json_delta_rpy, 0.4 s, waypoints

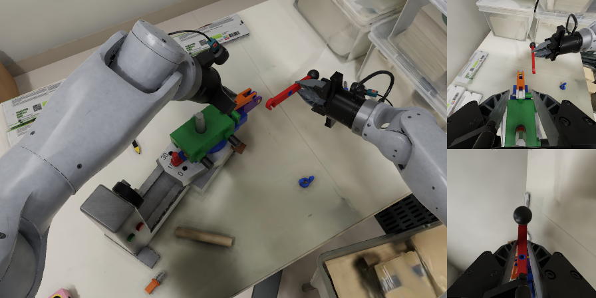R 493 -368 115, 90 36 -24, -25 -2 -97, 16. L 503 -182 195, 15 -57 -80, -97 -25 0, 40. Camera 117 23 809, 41 -21 -89, -47 -89 0

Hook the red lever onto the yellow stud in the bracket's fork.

{"right": {"position": {"x": 38.8, "y": -1.8, "z": 6.5}, "rotation": {"roll": 0.5, "pitch": -10.4, "yaw": 2.4}, "grip": 0.00}, "left": {"grip": 0.48}}
